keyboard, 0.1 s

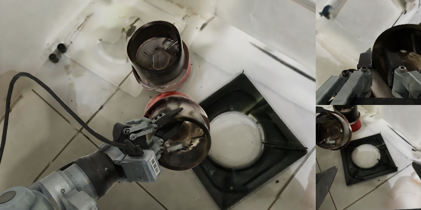R 99 606 43, -25 64 72, 94 0 33, 101. L -70 667 188, 71 36 60, 24 68 -69, 15. Camera 861, -15 94 29, 99 16 0

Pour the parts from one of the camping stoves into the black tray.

L> d8 r1 w1 i1 e1 j1 x15
